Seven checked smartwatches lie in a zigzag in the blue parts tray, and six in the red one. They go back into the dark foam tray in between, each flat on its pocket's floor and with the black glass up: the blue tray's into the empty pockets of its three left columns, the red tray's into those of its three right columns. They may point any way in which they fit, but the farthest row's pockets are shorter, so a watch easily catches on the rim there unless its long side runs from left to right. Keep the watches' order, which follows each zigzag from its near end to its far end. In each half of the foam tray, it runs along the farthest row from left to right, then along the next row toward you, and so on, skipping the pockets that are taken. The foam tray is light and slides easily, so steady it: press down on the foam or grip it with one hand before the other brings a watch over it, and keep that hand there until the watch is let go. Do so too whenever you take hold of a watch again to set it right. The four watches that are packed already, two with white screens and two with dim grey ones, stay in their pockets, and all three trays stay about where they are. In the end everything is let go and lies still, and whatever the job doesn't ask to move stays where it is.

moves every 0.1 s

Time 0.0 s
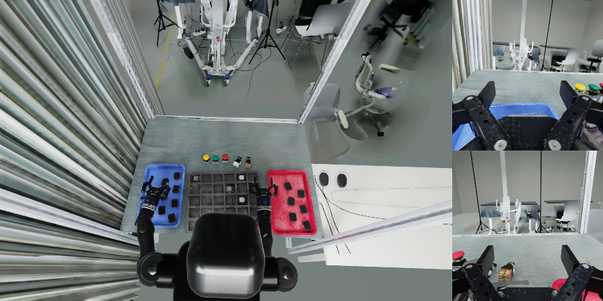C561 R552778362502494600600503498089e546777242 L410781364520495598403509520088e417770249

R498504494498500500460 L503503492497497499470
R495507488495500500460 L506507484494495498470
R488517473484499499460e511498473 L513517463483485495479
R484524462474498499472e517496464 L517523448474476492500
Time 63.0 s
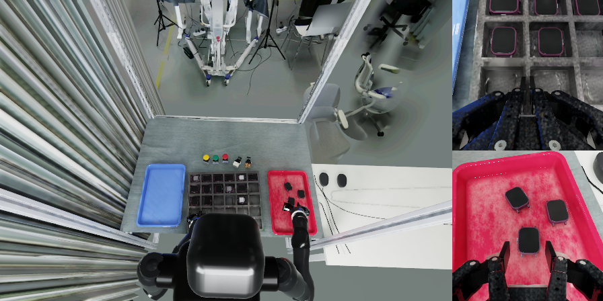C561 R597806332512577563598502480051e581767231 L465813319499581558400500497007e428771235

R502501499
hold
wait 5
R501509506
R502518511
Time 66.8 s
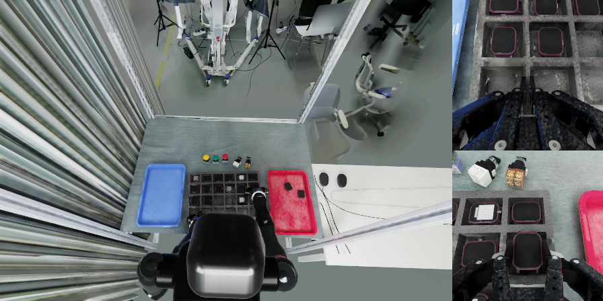C561 R543808358498577564600501502041e560774258 L465813319499581558400500497007e428771235

R499503499499500501524
R502494499500502500521
R505486499500504500505e506498503
R526484497500513500500e508499499
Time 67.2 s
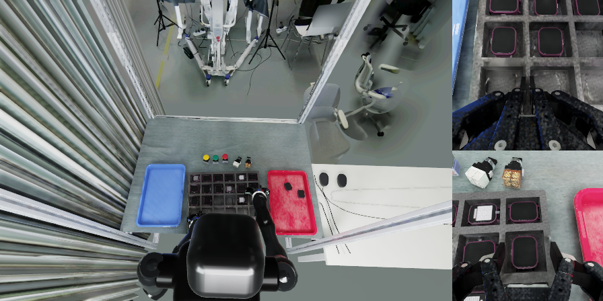C561 R546806357501577563600502496063e560774258 L465813319499581558400500497007e428771235

R546487494500521500500
R561493490501526500500
R567498488501528500500
R570501487500529500500
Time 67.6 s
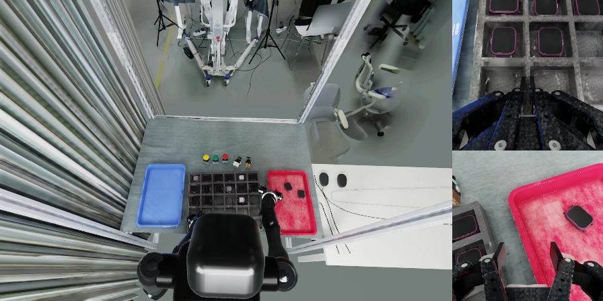C561 R570803352525577559592502460063e562774256 L465813319499581558400500497007e428771235

R570500487499530500500
R569500487499529500500
R568499489500529500500
R559500490500525500500
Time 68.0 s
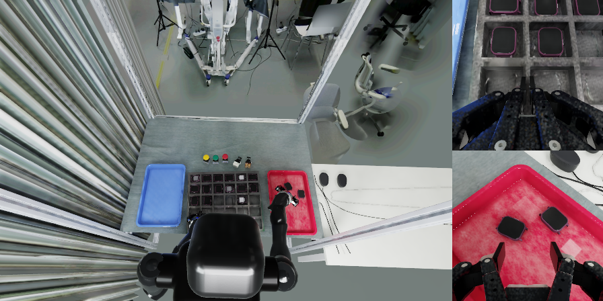C561 R598804346546577543567501426063e563774258 L465813319499581558400500497007e428771235

R549501493501521500500
R531504496501514500500e490499513
R516507498500509500500e485501510
R502507500500504501500
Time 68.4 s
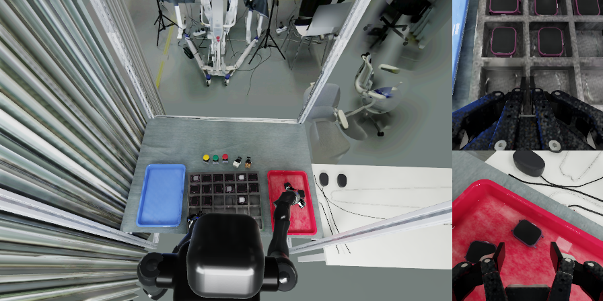C561 R609806343554577535553501415063e561773263 L465813319499581558400500497007e428771235

R501501500
hold
hold
R508509505
R515518510500501500500
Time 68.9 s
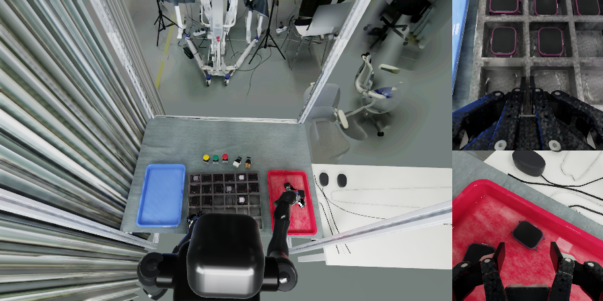C561 R611809345554577535553501415063e561773264 L465813319499581558400500497007e428771235

R518522511
R517520511500502500500
R513514508500502500494
R508509506500501501494
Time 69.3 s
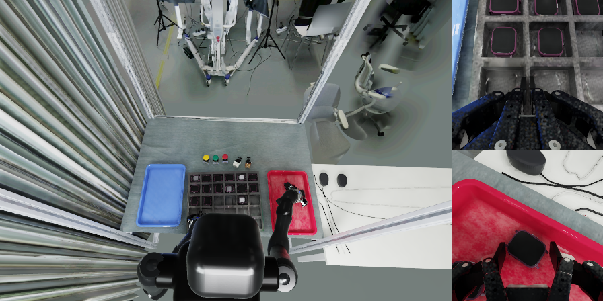C561 R617816348555577533551501414060e562771270 L465813319499581558400500497007e428771235

R504504504
R503502502
R502500501500500500460
R502500500500500500460
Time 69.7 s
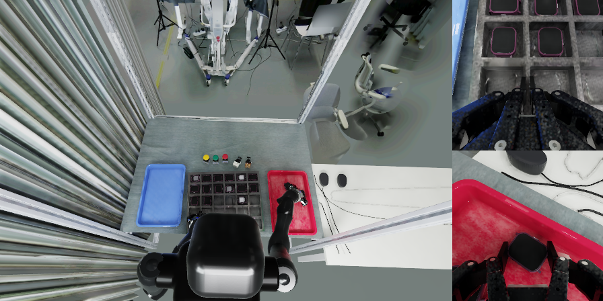C561 R617817349554577533551501414054e562770271 L465813319499581558400500497007e428771235

R501490500500500500460
R501481500500500500460
R487466500501491499460
R472458498501482499490
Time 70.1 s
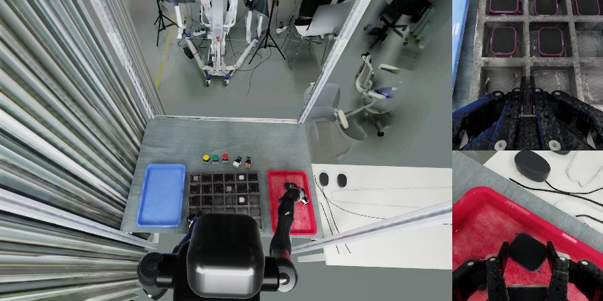C561 R613808349551578538558502418054e564771267 L465813319499581558400500497007e428771235

R449473494501474499490
R433490491500470499490
R423503487499469500490
R424502488500470500490
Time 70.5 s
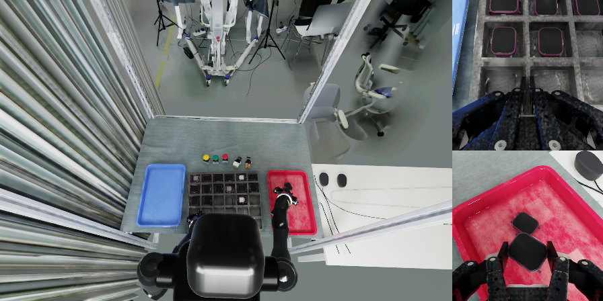C561 R587803347532577556586501449054e563774252 L465813319499581558400500497007e428771235

R423502488500470500490
R423501489500469500490
R423501489499469500490
R424500489499469500490
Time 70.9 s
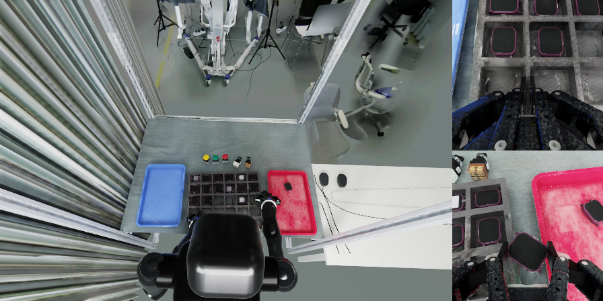C561 R555803344505577564600501491054e562775245 L465813319499581558400500497007e428771235

R424500489500469501490
R425500489500469500490
R426500489500470500490
R426499491501470500490
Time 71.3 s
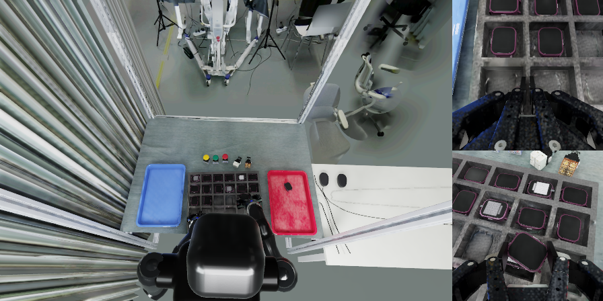C561 R524803340477577559594501535054e562775247 L465813319499581558400500497007e428771235

R438503492501475500490
R449505494500479500490
R471510497500486500490
R487511500500492500490
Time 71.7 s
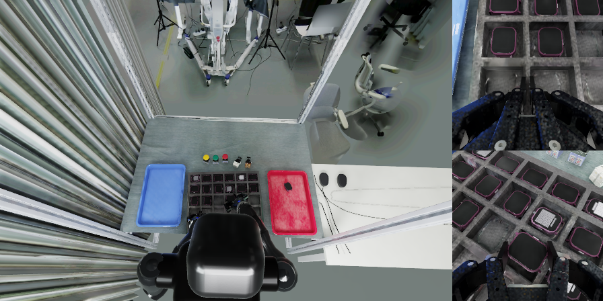C561 R507806339462577552582501558054e560775252 L465813319499581558400500497007e428771235

R497509499499496500490
R498502500
hold
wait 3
R500504499
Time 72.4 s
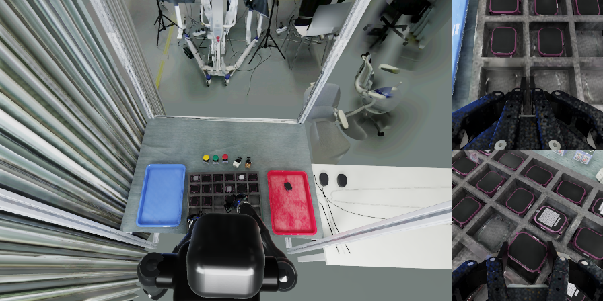C561 R506808339461577550580502560054e561775253 L465813319499581558400500497007e428771235

R501507499
R501506499500500500514
R501503499500501500510
R503493500500503500509
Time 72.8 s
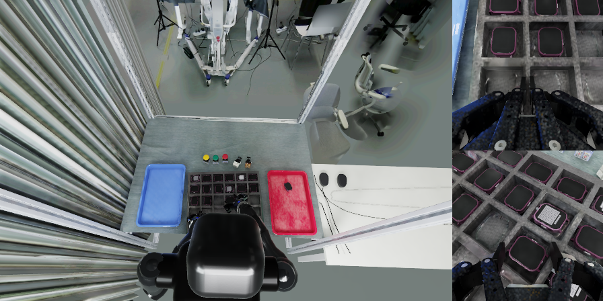C561 R507809338461577551581502559063e561775252 L465813319499581558400500497007e428771235

R505484500500505500500
R528483507501514500500
R550488512501522500500
R567495513500527500500
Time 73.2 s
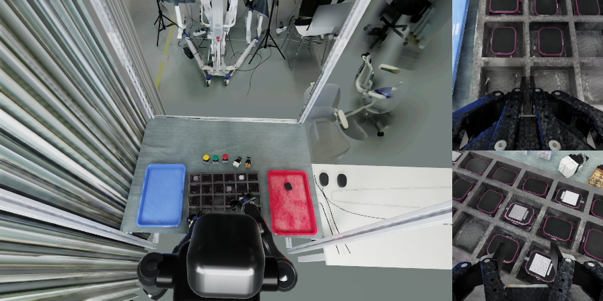C561 R521804341474577559592502539063e562775249 L465813319499581558400500497007e428771235

R571499513500528500500
R574501514500529500500
R573500514500529500500
R574500514500529500500
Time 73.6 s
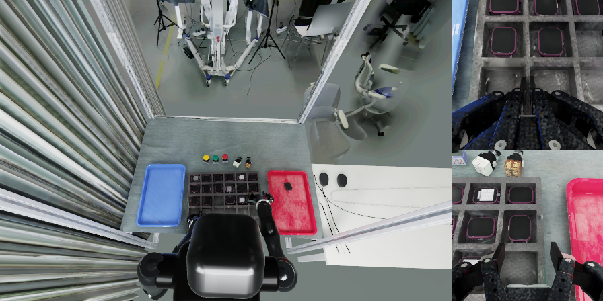C561 R551804346500577564600502499063e563775247 L465813319499581558400500497007e428771235

R573500514500529500500
R573499515500529500500
R572499515500529500500
R563500514500526500500
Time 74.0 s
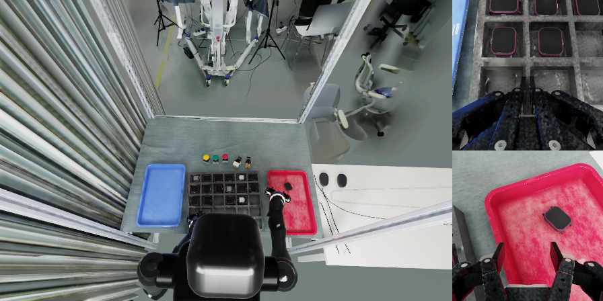C561 R580804351525577558591501459063e564774253 L465813319499581558400500497007e428771235

R553501512500522500500
R533504508501515500500
R518507505501509500500
R506506501500504500500
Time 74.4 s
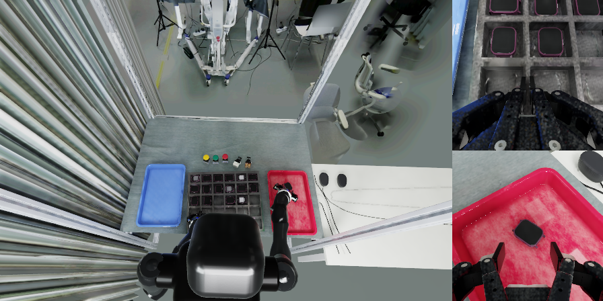C561 R593806353536577553582501442063e563773259 L465813319499581558400500497007e428771235

R502501500
hold
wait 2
R505509507
R510519514
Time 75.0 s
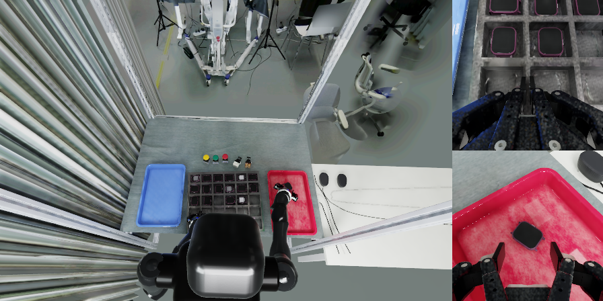C561 R594809355537576553581501442063e563773261 L465813319499581558400500497007e428771235

R512523516
R512521516
R509515512499501501494
R506509508499501501494
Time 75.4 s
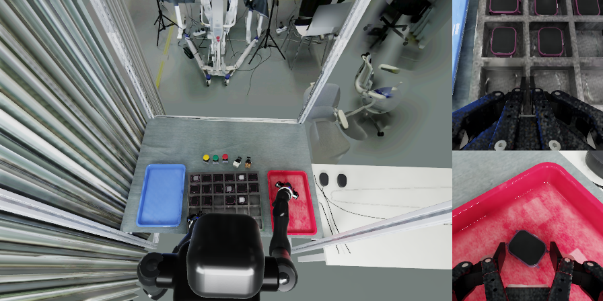C561 R598816360536577552581501441060e563771267 L465813319499581558400500497007e428771235

R503504505
R503502502
R502501501501500500460
R502500501501500500460
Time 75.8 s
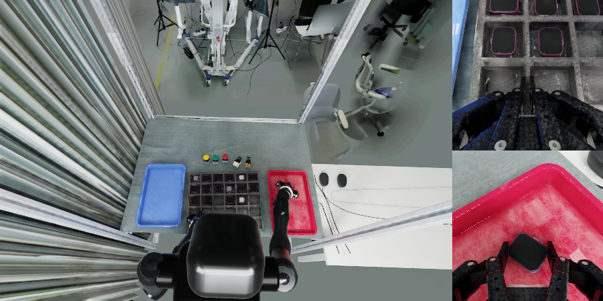C561 R599817361536577553581502441054e564771268 L465813319499581558400500497007e428771235

R501492500500500500460
R501484499499500500460
R490468496500489499460
R477458491501478499490
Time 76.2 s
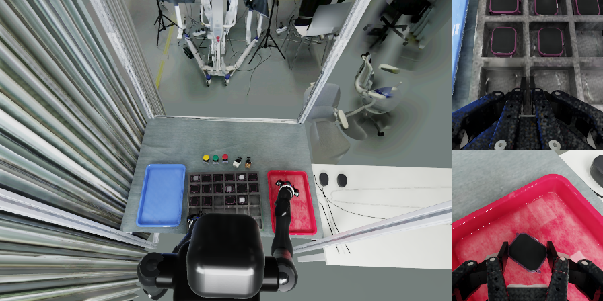C561 R595808361530577556587502450054e567771265 L465813319499581558400500497007e428771235

R458472480501469499490
R442491472500463499490e522501458
R434503466499461499490e521499460
R436502467500461499490
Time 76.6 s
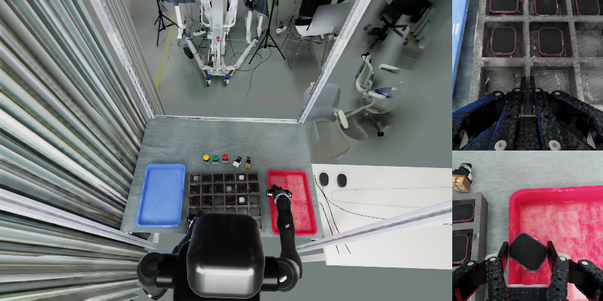C561 R571803352498577564600502501054e575771251 L465813319499581558400500497007e428771235

R436502468499462499490
R438502469499463499490
R448505475500469500490
R459508480500475500490
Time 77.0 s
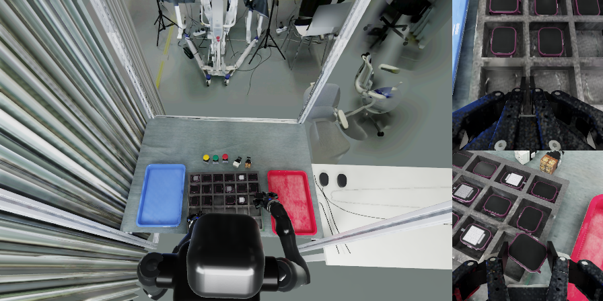C561 R546804341468577556588501548054e580769246 L465813319499581558400500497007e428771235

R477512488500483500490
R491513495500490500490
R499508499499496499490
R499502500
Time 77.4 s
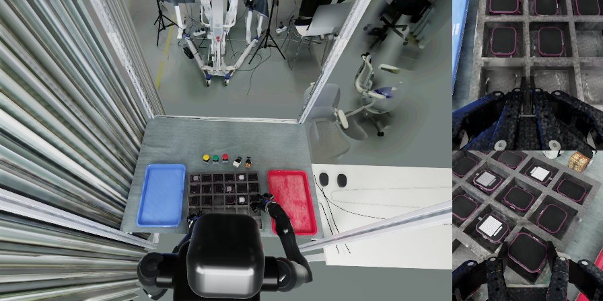C561 R542807339462577551581501559054e581768247 L465813319499581558400500497007e428771235

hold
hold
hold
R500504499
R500507499
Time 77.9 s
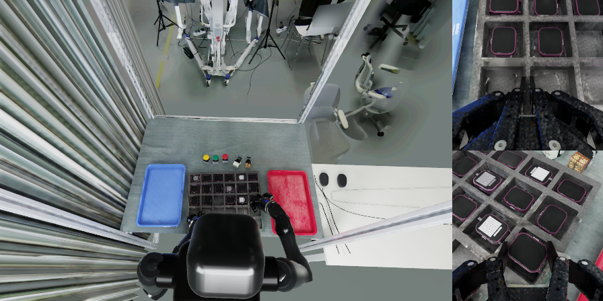C561 R542808339462577551581501559054e581768247 L465813319499581558400500497007e428771235

R500506499500500500514
R499503499500500500508
R499494499500500500506
R500487499
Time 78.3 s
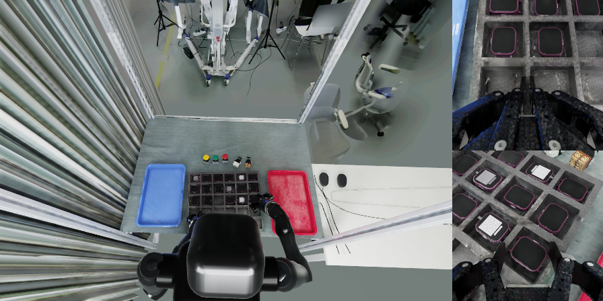C561 R542808339462577550581501559062e581768247 L465813319499581558400500497007e428771235

R506470500502510501500 L500501499500500500523
R513456501503520501500 L500501499500500500523
R528456497504528502500 L500491499500500500518
R544462496505533502500 L501480500
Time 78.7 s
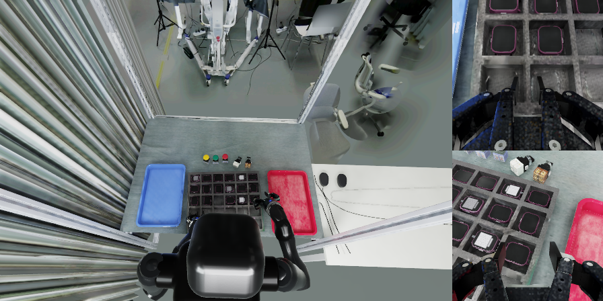C561 R551792339479575563595500531062e578770242 L465811318499582557400500497028e427771235

R546475495504530502500 L488460503504501500500
R539482496504525502500 L475446504507502500500
R527489496502517501500 L450451504509502501500
R516493497501510501500 L434464502510502501500e445476480
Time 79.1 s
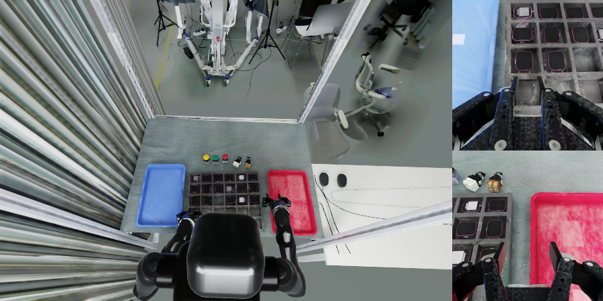C561 R565785337499572570600501500062e574771237 L452793320502577564400502501028e416767234

R508497499501505500500 L432474500508502503500e447470475
R503499499 L440479498506501503500
L459485499505501502500
L473491498503501502500
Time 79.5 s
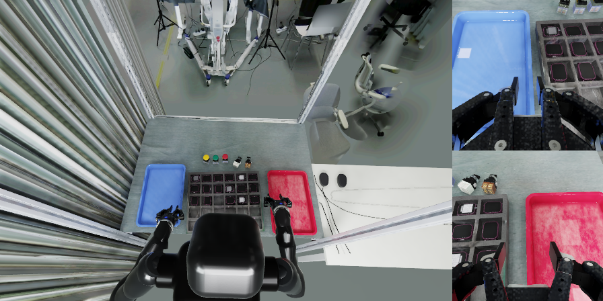C561 R566785337501571570600501497062e574771237 L432786320503571570400500503028e400757227

L488496499
L495498500
hold
hold
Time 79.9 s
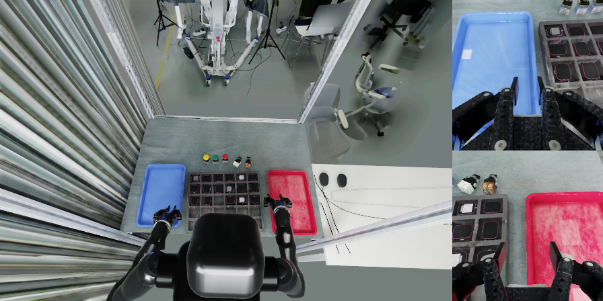C561 R566785337501571570600501497062e574771237 L430785320502571571400500503028e398756226

hold
hold
hold
hold
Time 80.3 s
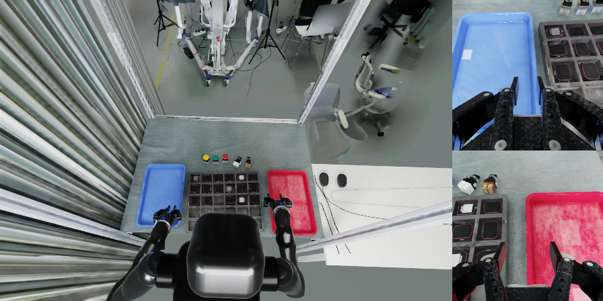C561 R566785337501571570600501497062e574771236 L430785320502571571400500503028e398756226

hold
hold
hold
hold
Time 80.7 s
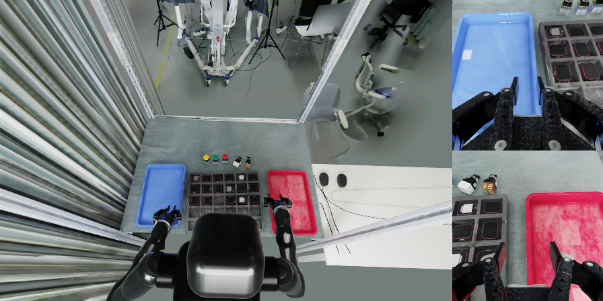C561 R566785337501571570600501497062e574771236 L430785320502571571400500503028e398756226

hold
hold
hold
hold
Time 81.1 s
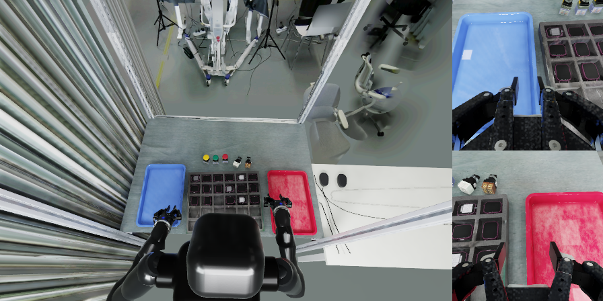C561 R566785337501571570600501497062e574771236 L430785320502571571400500504028e398756226

done
